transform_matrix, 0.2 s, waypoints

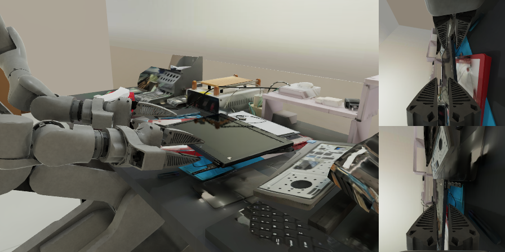R 436 -212 45, 96 -1 -28, -28 -4 -96, 36. L 447 -74 76, 84 -52 -14, -18 -2 -98, 34. Camera 36 -763 356, 53 77 -34, 82 -57 0
right matrix: 0.005 -0.285 0.959 0.436 -0.999 -0.038 -0.006 -0.212 0.038 -0.958 -0.285 0.045; gripper: 0.036
left matrix: -0.510 -0.179 0.841 0.447 -0.853 -0.019 -0.521 -0.074 0.109 -0.984 -0.143 0.076; gripper: 0.034

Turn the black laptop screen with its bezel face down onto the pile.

right matrix: 0.012 -0.285 0.959 0.447 -0.999 -0.039 0.001 -0.212 0.037 -0.958 -0.285 0.038
left matrix: -0.508 -0.176 0.843 0.446 -0.854 -0.019 -0.519 -0.075 0.107 -0.984 -0.141 0.076
